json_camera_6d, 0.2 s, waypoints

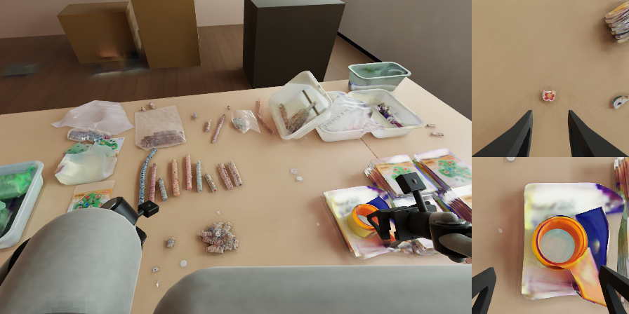R 387 151 596, -11 8 99, 98 -14 12, 89. L -292 261 671, 1 69 73, 84 38 -37, 32. Base. Camera 706, 0 -70 -72
{"right": {"position": [0.387, 0.151, 0.596], "rotation": [-0.148, -0.987, 0.061, 0.983, -0.140, 0.122], "gripper": 0.089}, "left": {"position": [-0.292, 0.261, 0.671], "rotation": [0.536, -0.617, 0.576, 0.844, 0.383, -0.375], "gripper": 0.032}, "base": [0.000, 0.000, 0.000]}

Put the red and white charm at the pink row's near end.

{"right": {"position": [0.387, 0.151, 0.596], "rotation": [-0.148, -0.987, 0.062, 0.983, -0.140, 0.123], "gripper": 0.089}, "left": {"position": [-0.290, 0.262, 0.675], "rotation": [0.544, -0.603, 0.583, 0.839, 0.387, -0.382], "gripper": 0.032}, "base": [0.000, 0.000, 0.000]}
